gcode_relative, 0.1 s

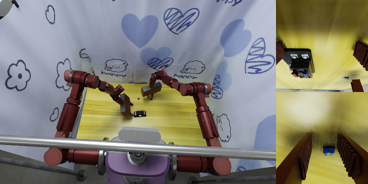R 571 -77 27, 1 1 -100, 43 -90 0, 31. L 433 69 16, 7 -45 -89, 98 17 -1, 91. Camera -119 4 1270, 50 2 -86, 7 -100 2

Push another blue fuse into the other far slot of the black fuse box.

T1 G91 G1 X-1.2 Y-4.2 Z-2.4 A0.0 B0.0 C-0.1 S31.7
T2 G91 G1 X0.0 Y0.0 Z0.0 A0.0 B0.0 C0.0 S91.9
